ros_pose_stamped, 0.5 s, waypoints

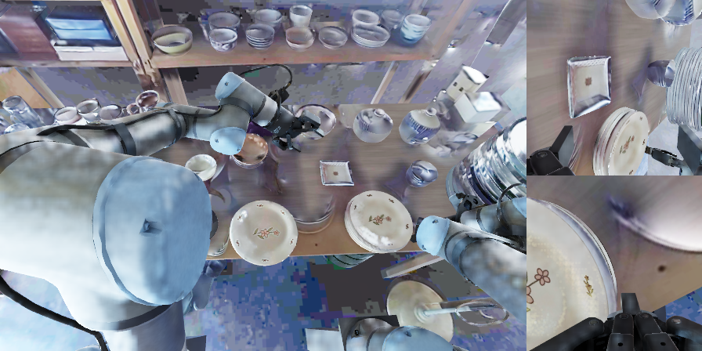R 277 -492 39, 15 20 -97, -56 -79 -25, 0. L 547 -186 176, -9 -79 -61, -2 -61 80, 87. Camera 75 3 753, 52 -5 -85, -5 -100 3
right_pose: {position: {x: 0.2770, y: -0.4919, z: 0.0393}, orientation: {x: -0.945, y: 0.302, z: -0.040, w: 0.121}}
right_gripper: {position: 0.0002}
left_pose: {position: {x: 0.5474, y: -0.1860, z: 0.1756}, orientation: {x: 0.895, y: -0.029, z: -0.035, w: 0.443}}
left_gripper: {position: 0.0867}

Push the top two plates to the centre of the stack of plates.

right_pose: {position: {x: 0.2691, y: -0.5024, z: 0.0558}, orientation: {x: -0.945, y: 0.302, z: -0.040, w: 0.122}}
right_gripper: {position: 0.0000}
left_pose: {position: {x: 0.5475, y: -0.1859, z: 0.1755}, orientation: {x: 0.895, y: -0.029, z: -0.034, w: 0.443}}
left_gripper: {position: 0.0874}
